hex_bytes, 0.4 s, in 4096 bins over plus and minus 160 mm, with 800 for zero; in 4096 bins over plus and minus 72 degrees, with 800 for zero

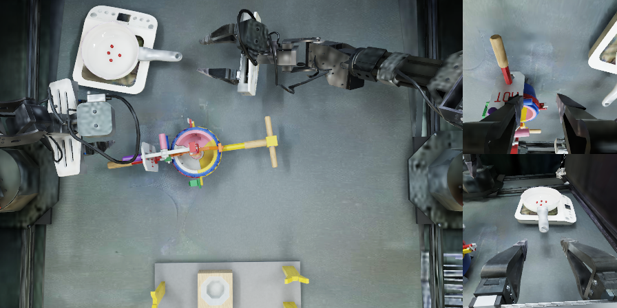R -52 761 243, -96 26 8, 9 0 100, 48. L -222 706 88, 45 89 6, -12 -1 99, 35. Camera 849, 0 100 7, 100 0 0

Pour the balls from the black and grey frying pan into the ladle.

80080080080080080034693A5F78D27FE7B57B26E1
